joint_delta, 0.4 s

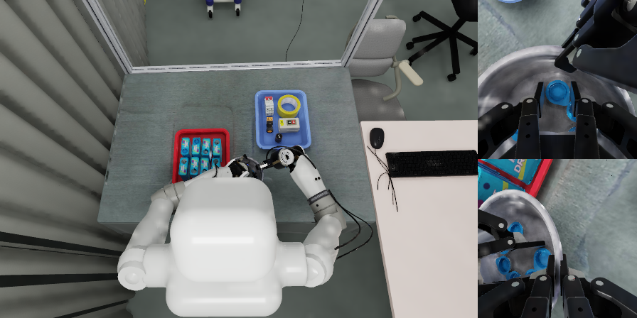R joints -29 -21 34 -79 24 -6 72, 401 -119 94, 7 57 -82, 48 -74 -48, 8. L joints -45 1 -74 -77 -47 23 -62, 384 -84 75, 30 -30 -90, -71 -70 0, 34. Camera -16 -39 1252, 36 1 -93, -1 -100 -1

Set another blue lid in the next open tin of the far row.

R500500500500500500500492 L501498500504500499502490
